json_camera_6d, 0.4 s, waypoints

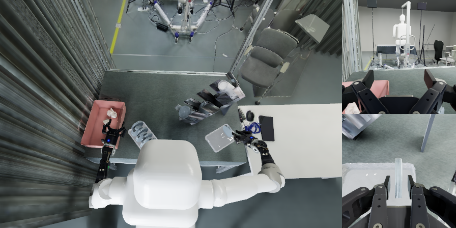R 456 134 1175, -40 -31 86, 86 -45 24, 32. L -356 41 1104, 20 -93 32, 98 18 -8, 89. Camera 1223, 2 -44 -90
{"right": {"position": [0.456, 0.134, 1.175], "rotation": [-0.311, -0.841, -0.443, 0.862, -0.446, 0.241], "gripper": 0.032}, "left": {"position": [-0.356, 0.041, 1.104], "rotation": [-0.016, -0.328, -0.945, 0.980, 0.182, -0.080], "gripper": 0.089}}

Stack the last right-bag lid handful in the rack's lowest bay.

{"right": {"position": [0.451, 0.139, 1.202], "rotation": [-0.310, -0.840, -0.445, 0.862, -0.446, 0.242], "gripper": 0.033}, "left": {"position": [-0.349, 0.052, 1.105], "rotation": [-0.003, -0.355, -0.935, 0.972, 0.219, -0.087], "gripper": 0.088}}
